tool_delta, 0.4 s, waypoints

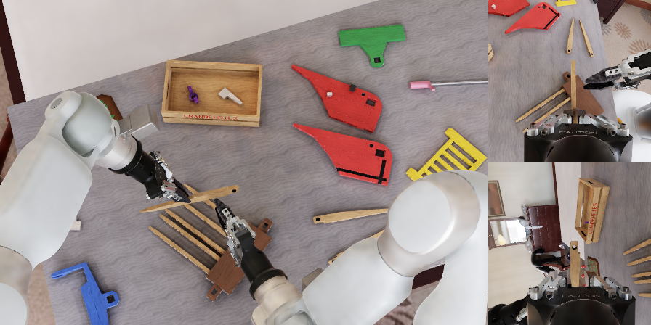R -47 1170 315, -48 30 82, 3 94 -33, 29. L -107 1173 333, 50 85 -17, 23 -33 -92, 7. Camera 1458, 0 95 33, 100 0 0

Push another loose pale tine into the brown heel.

R500499486500500500501 L500500500500500500493
